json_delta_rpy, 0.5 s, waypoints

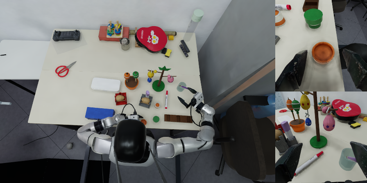R 324 -279 151, 69 71 -17, 72 -70 -1, 82. L 151 -33 27, 0 -87 -49, -100 0 1, 60. Camera -5 -18 1004, 35 2 -94, 6 -100 0

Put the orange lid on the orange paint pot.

{"right": {"position": {"x": 0.1, "y": -0.1, "z": -0.2}}, "left": {"position": {"x": 1.2, "y": -10.9, "z": -15.1}, "rotation": {"roll": 0.6, "pitch": -0.4, "yaw": 0.2}, "grip": 0.24}}
